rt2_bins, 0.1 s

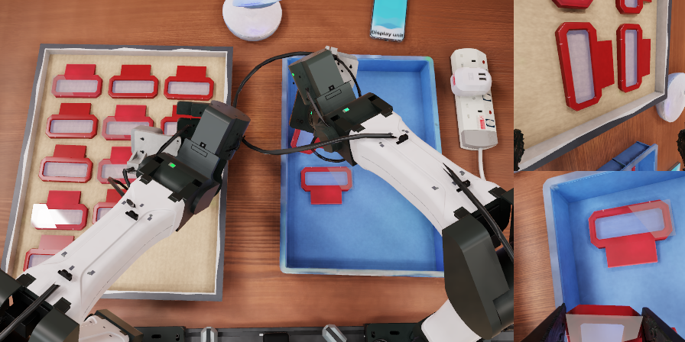R 395 -79 103, 52 4 -85, -19 -97 -16, 45. L 337 126 128, 64 14 -76, 77 -13 63, 91. Camera 35 22 888, 30 0 -95, -1 -100 -1

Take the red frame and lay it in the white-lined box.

0 126 132 129 138 123 118 168 128 123 129 122 123 125 0
